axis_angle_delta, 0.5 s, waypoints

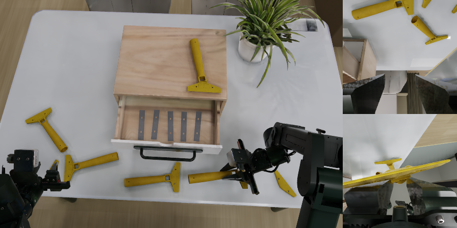R 325 -173 94, -23 81 -53, -97 -13 22, 23. L 313 318 235, 74 0 -67, 1 100 1, 44. Camera 154 -14 969, 39 1 -92, 1 -100 -1

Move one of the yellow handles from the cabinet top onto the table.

right position: -0.1 -0.3 -6.1; rotation: 0.95 0.29 -0.12 1.3; gripper: 1.2
left position: 0.0 0.0 0.0; rotation: -0.14 0.03 0.99 0.1; gripper: 4.4
